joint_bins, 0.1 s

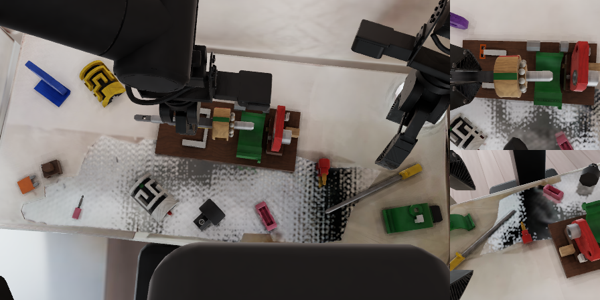R joints -125 -25 158 -105 -90 33 42, 322 -212 130, -42 13 -90, 84 -31 -44, 101. L joints 63 159 44 -118 89 48 -4, 338 114 108, 0 -2 -100, -100 -1 0, 15. Camera 135 36 855, 21 2 -98, 9 -100 0

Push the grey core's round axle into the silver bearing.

128 128 128 128 128 128 128 236 131 132 128 131 126 127 129 0
